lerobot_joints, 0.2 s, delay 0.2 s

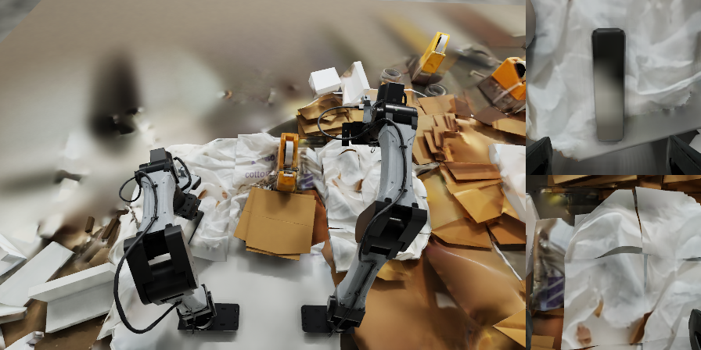R joints -11 114 124 -70 -5 -9, 472 -265 275, 50 -1 -87, -1 -100 1, 98. L joints 19 90 71 -67 3 36, 276 273 140, 8 -3 -100, -30 -95 1, 71. Camera -93 41 916, 55 -1 -83, 2 -100 2
{"right_j1.pos": -10.8, "right_j2.pos": 113.9, "right_j3.pos": 123.9, "right_j4.pos": -70.2, "right_j5.pos": -5.1, "right_j6.pos": -9.2, "right_grip.pos": 100, "left_j1.pos": 19.0, "left_j2.pos": 90.4, "left_j3.pos": 70.7, "left_j4.pos": -66.5, "left_j5.pos": 3.4, "left_j6.pos": 36.1, "left_grip.pos": 72}

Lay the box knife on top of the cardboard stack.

{"right_j1.pos": -10.3, "right_j2.pos": 117.3, "right_j3.pos": 129.4, "right_j4.pos": -70.7, "right_j5.pos": -5.1, "right_j6.pos": -8.6, "right_grip.pos": 100, "left_j1.pos": 19.6, "left_j2.pos": 92.6, "left_j3.pos": 69.9, "left_j4.pos": -65.3, "left_j5.pos": 2.8, "left_j6.pos": 38.1, "left_grip.pos": 71}
